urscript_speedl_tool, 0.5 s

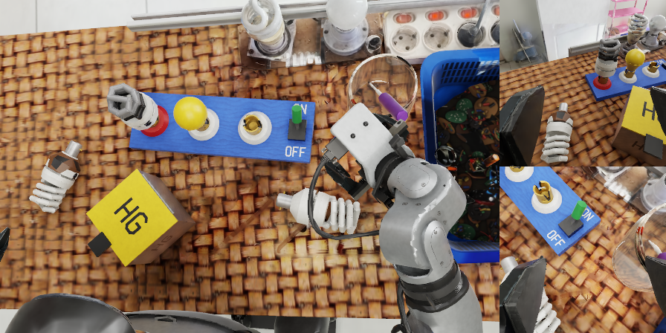R 6 702 142, -47 72 51, 73 -1 68, 73. L -476 611 33, 42 27 87, 90 -5 -43, 80. Camera 853, -18 97 15, 98 18 0

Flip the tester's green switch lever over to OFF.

speedl(in_tool([0.051, -0.017, 0.115, 0.29, -0.20, -0.33]), a=5) # right
rq_move(26) # right
speedl(in_tool([0.000, 0.000, 0.000, 0.00, 0.00, 0.00]), a=5) # left
rq_move(0) # left
